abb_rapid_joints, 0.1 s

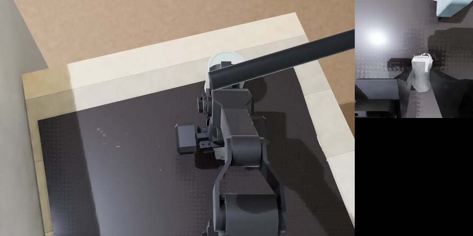R joints -16 88 42 -38 1 -6, 235 -70 19, 8 -5 -100, -18 -98 3, 22. Camera -70 109 927, 39 -11 -91, -26 -96 0
MoveAbsJ [-15.7,88.0,41.7,-38.3,1.2,-5.5], vmax, fine, tool0;
g_MoveTo 22.2;

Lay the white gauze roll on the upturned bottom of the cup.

MoveAbsJ [-15.7,86.8,42.9,-40.5,1.2,-5.5], vmax, fine, tool0;
g_MoveTo 12.6;
